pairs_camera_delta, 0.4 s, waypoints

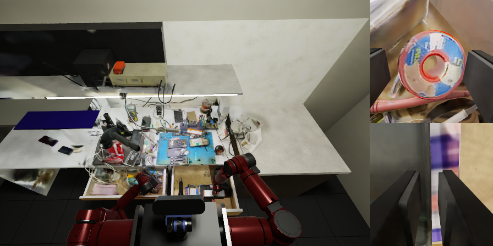R 208 576 1229, 1 58 81, 100 0 -1, 13. L -214 448 1231, 23 42 88, 73 52 -44, 61. Camera 1186, -1 -64 -77

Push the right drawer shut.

R: position x=+0 y=-3 z=-3 rotation rx=+0.0 ry=+0.1 rz=+0.0 grip=-2 | L: position x=+0 y=-6 z=-6 rotation rx=+0.0 ry=+0.1 rz=-0.1 grip=-1
